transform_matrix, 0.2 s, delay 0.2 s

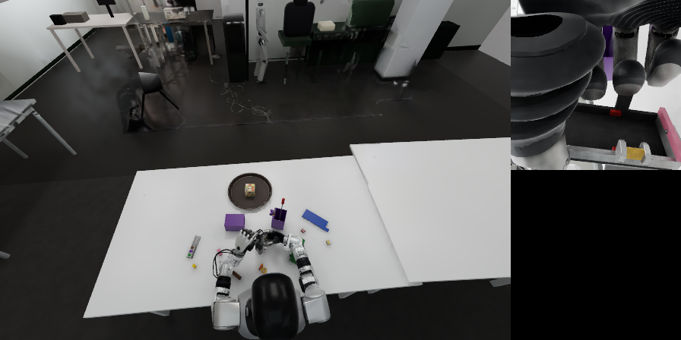R 291 7 86, -52 84 17, -81 -55 19, 39, tips -8 -76 133, -9 -128 132, 4 -79 86, 19 -84 84, 33 -87 74. L 299 18 164, 54 -82 -17, 23 -5 97, 21, tips -11 78 134, -13 113 133, -1 79 85, 14 83 83, 28 83 77. Camera -73 42 1062, 64 -2 -77, -6 -100 -2
right matrix: -0.252 -0.815 -0.522 0.291 0.034 -0.547 0.837 0.007 -0.967 0.193 0.165 0.086; gripper: 0.039; thumb: -0.008 -0.076 0.133; index: -0.009 -0.128 0.132; middle: 0.004 -0.079 0.086; ring: 0.019 -0.084 0.084; little: 0.033 -0.087 0.074
left matrix: 0.808 0.229 0.542 0.299 0.566 -0.048 -0.823 0.018 -0.163 0.972 -0.168 0.164; gripper: 0.021; thumb: -0.011 0.078 0.134; index: -0.013 0.113 0.133; middle: -0.001 0.079 0.085; ring: 0.014 0.083 0.083; little: 0.028 0.083 0.077

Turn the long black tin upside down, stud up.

right matrix: -0.251 -0.815 -0.522 0.291 0.039 -0.548 0.836 0.007 -0.967 0.189 0.169 0.088; gripper: 0.050; thumb: -0.008 -0.075 0.133; index: -0.009 -0.127 0.132
left matrix: 0.811 0.236 0.536 0.299 0.562 -0.060 -0.825 0.016 -0.163 0.970 -0.181 0.162; gripper: 0.000; thumb: -0.009 0.083 0.132; index: -0.012 0.107 0.131
